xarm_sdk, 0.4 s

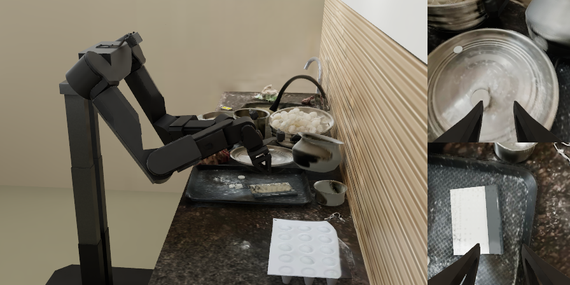R 576 -153 113, 43 8 -90, 18 -98 -1, 50. L 529 148 87, 65 37 -66, 52 -86 3, 37. Camera 558 -1768 796, -9 93 -34, 99 10 0
right.set_servo_cartesian([575.7, -153.4, 113.3, -179.5, -25.9, 10.0])
right.set_gripper_position(421)
left.set_servo_cartesian([529.3, 148.3, 86.9, 177.6, -48.7, 33.0])
left.set_gripper_position(311)

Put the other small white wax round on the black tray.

right.set_servo_cartesian([574.5, -154.4, 112.1, -179.2, -25.6, 10.2])
right.set_gripper_position(426)
left.set_servo_cartesian([557.1, 207.1, 76.2, 177.3, -49.4, 50.7])
left.set_gripper_position(323)
